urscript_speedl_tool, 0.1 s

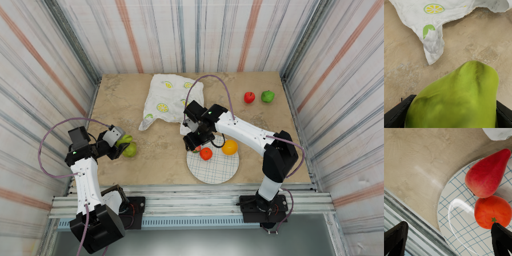R 4 820 392, -28 96 -1, 79 24 57, 77. L -305 796 403, 44 62 65, 74 15 -65, 55. Camera 965, -1 87 50, 100 1 0

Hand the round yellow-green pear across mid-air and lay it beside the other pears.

speedl(in_tool([-0.040, 0.010, 0.026, -0.45, 0.35, 0.11]), a=5) # right
rq_move(52) # right
speedl(in_tool([-0.142, -0.145, -0.045, 0.27, -0.65, -0.58]), a=5) # left
rq_move(133) # left
